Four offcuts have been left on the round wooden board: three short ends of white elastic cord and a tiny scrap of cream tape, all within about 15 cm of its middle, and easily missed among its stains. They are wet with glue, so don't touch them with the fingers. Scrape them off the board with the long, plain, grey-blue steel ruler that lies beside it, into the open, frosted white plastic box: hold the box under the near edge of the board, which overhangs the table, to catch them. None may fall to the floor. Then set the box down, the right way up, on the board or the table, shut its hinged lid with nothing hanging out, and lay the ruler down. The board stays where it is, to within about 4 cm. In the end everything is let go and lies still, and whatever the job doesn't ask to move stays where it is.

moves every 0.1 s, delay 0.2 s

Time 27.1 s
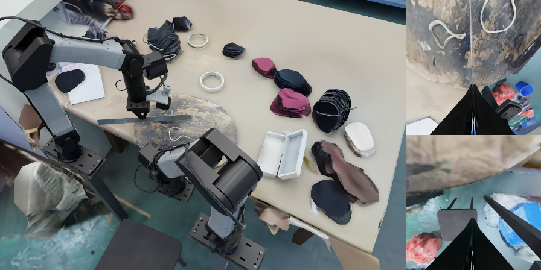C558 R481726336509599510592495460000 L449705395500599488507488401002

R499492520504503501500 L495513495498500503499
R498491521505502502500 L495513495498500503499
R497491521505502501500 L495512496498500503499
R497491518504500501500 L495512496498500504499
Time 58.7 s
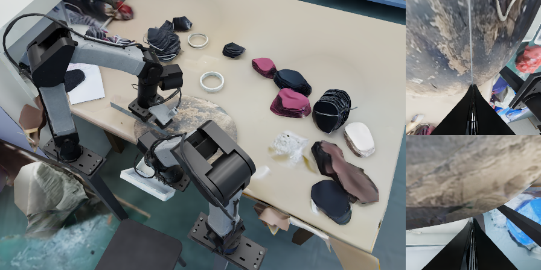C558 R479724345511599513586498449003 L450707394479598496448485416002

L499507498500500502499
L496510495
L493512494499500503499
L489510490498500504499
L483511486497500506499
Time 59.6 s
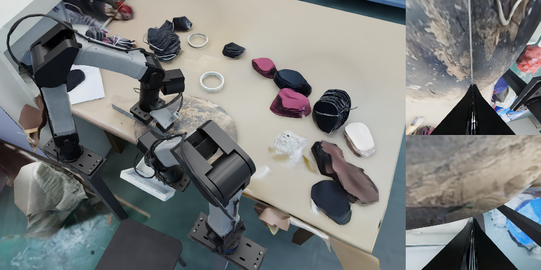C558 R479724345511599513586498449003 L451710393478598498447487416002

L475508470491499508499
L474506469489499508499
L473506467489499508499
L474506467489499508499
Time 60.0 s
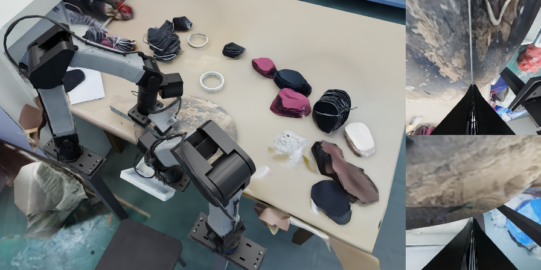C558 R479724345511599513586498449003 L449710390477597499447487416002

L475506468489498507499
L475505469489498507499
L475504468489498507499
L475504468489498507499
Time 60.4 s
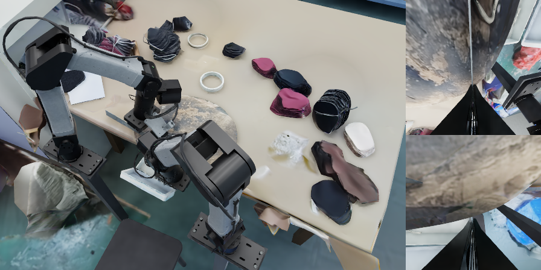C558 R479724345511599513586498449003 L446710385473596496447482417002

L476504469489498507499
L477502470489498506499
L476493477488496501499
L475484484487495497499
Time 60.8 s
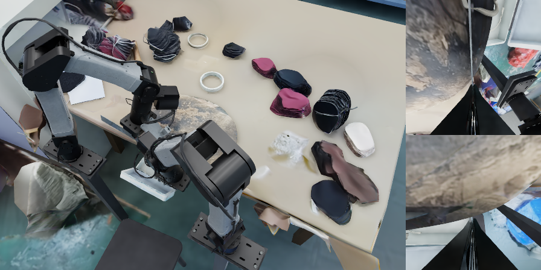C558 R479724345511599513586498449003 L443710379469595492447476418002

L477474494486494490499
L481469502486493483499
L485480499488497487499
L490493493491501493499
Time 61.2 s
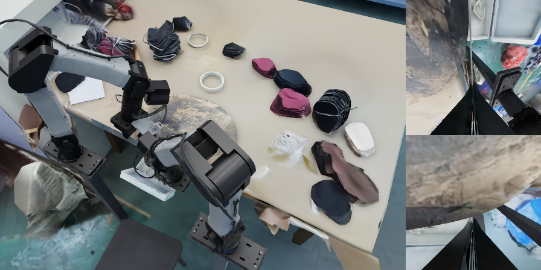C558 R479724345511599513586498449003 L437704378474595482452471417002

L492503488492503498499
L491505489493502499499
L500500500500500500499
L500500500
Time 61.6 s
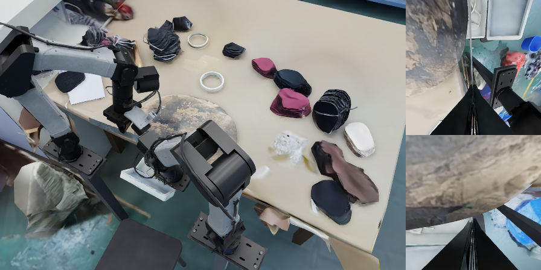C558 R479724345511599513586498449003 L436701379482596477451471418002

hold
hold
hold
hold
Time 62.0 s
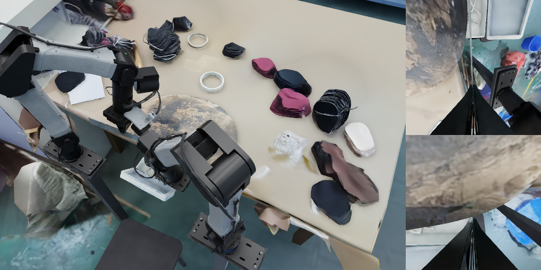C558 R479724345511599513586498449003 L435701379482596478451471418002

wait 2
R503500499500499500498 L508500511502502500499
R505500499500498500498 L518500523506503499499
R508500498500497500498 L526500533509504499499
R508500497 L517500526508504500499
R511500496499497500498 L516500528508504501499
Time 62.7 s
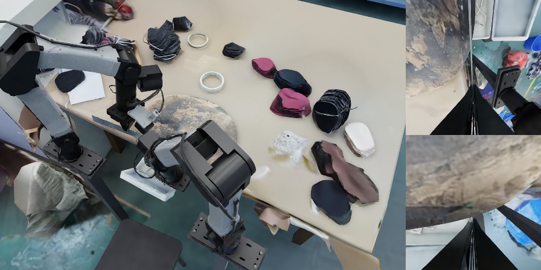C558 R479724345511599513586498449003 L438701381482596479450473417002

R513499497 L518500532509505501499
R513499497500497500498 L524500539511506501499
R510500496 L515500529508505501499
R511501496500497500498 L517500528509505501499
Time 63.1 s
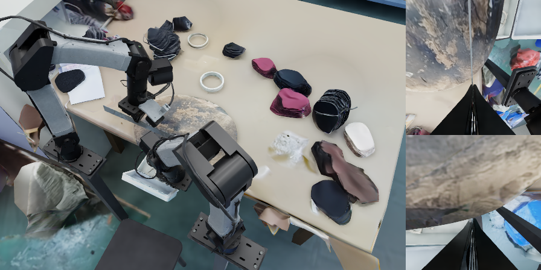C558 R481724345511599513588497452003 L446701389483598489448481417002

R512501496500497501498 L522500530510505501499
R513500497500497501498 L527501533511506501499
R512499498500497501498 L532502529511507501499
R511500497500496501498 L534502524510508501499
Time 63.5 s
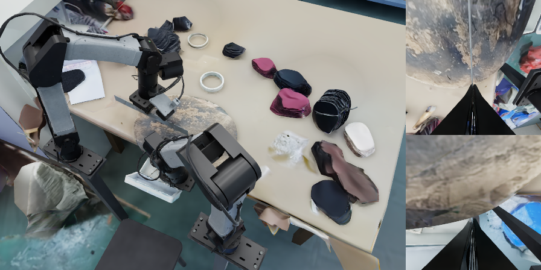C558 R483724344511599513589496454003 L453701398484599498445490417002

R511501497500496502498 L537502522509508501499
R512501496500496502498 L539502517508508500499
R511501496500496502498 L540503514507508500499
R510501496500496502498 L541503511507508500499
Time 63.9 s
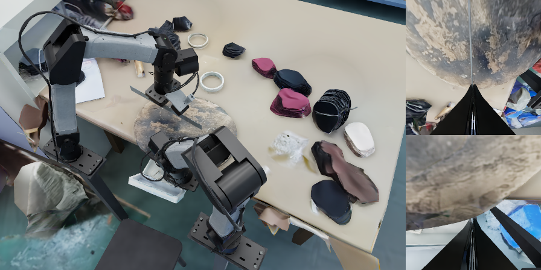C558 R487723344511599513590496458003 L467701407486599510441500419002

R507501496500497502498 L528503507505506501499
R507501496500497502498 L527503507506506502499
R507501496500497502498 L528503508506506502499
R508501496499497502498 L530503508506506501499
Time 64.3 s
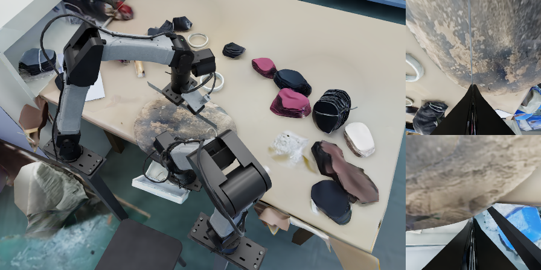C558 R489723343511598514592496461003 L480702409490598516437506423002

R507501496499498502498 L523504506505506502499
R505502496 L516503505504505502499
R504502495 L511507504503504503499
R503502495 L508510503503504503499
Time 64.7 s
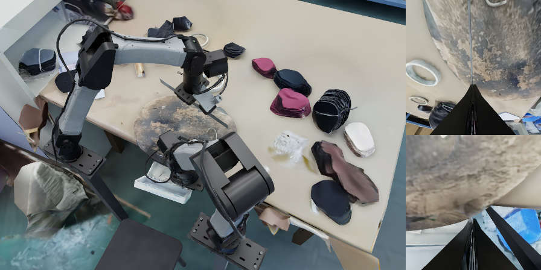C558 R491723343510598514593496463003 L490702411492597522434512426002

R502502496 L506512502502504503499
R502502496 L505511501502504503499
R502502496 L507510502502503502499
R501501497 L508510503502503502499
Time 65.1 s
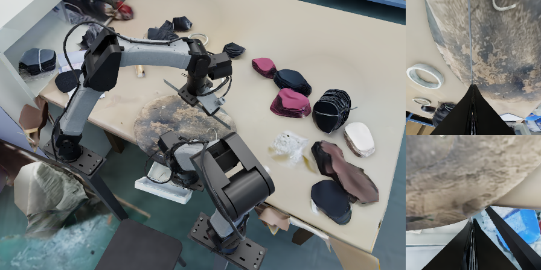C558 R491723343510599514593496463003 L492704412491597523433512427002

L508510503502503502499
L506509502502503502499
L505506501502503501499
L504504501502503501499
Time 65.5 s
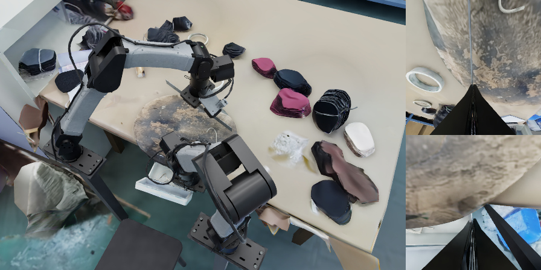C558 R492723342509599513593497463003 L493707412491597524433512427002

L502503501502503501499
L501503501502503502499
L500503501501503502499
L500503501501502502499
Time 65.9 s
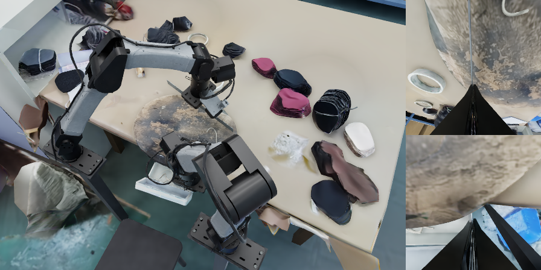C558 R492724342508599513593497463003 L494707412492597525432513427002

L500503501
hold
hold
hold
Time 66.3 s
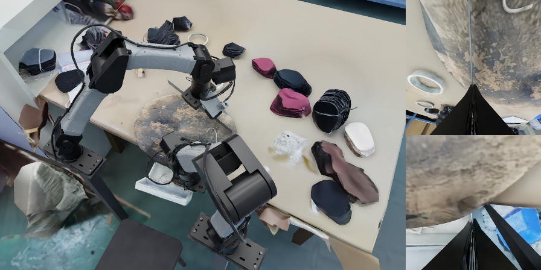C558 R492724342508599513593497463003 L494708412491596526431512429002

hold
hold
hold
L499504499
